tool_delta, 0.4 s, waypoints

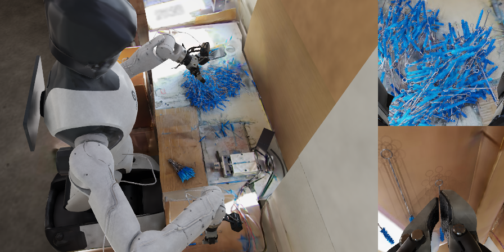R 78 1183 222, 1 95 -32, 13 -31 -94, 1. L 84 1016 980, 80 59 -10, -14 1 -99, 120. Camera 1202, 0 84 55, 100 0 0

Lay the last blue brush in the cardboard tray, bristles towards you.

R500500497500500500518 L498532499500500500460
